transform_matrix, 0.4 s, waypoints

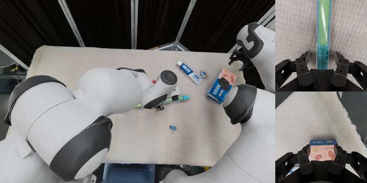R 662 -582 102, -8 4 -100, -53 -85 1, 56. L 421 -128 20, 0 0 -100, -96 -27 0, 58. Camera 151 -18 863, 36 1 -93, 8 -100 2
right matrix: 0.848 -0.525 -0.076 0.662 -0.524 -0.851 0.035 -0.582 -0.083 0.010 -0.996 0.102; gripper: 0.056
left matrix: 0.269 -0.963 0.001 0.421 -0.963 -0.269 0.004 -0.128 -0.004 -0.002 -1.000 0.020; gripper: 0.058

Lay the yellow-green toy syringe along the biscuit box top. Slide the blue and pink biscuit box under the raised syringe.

right matrix: 0.849 -0.524 -0.071 0.664 -0.523 -0.852 0.042 -0.585 -0.082 0.001 -0.997 0.101
left matrix: 0.268 -0.963 0.002 0.421 -0.963 -0.268 0.004 -0.128 -0.003 -0.003 -1.000 0.020
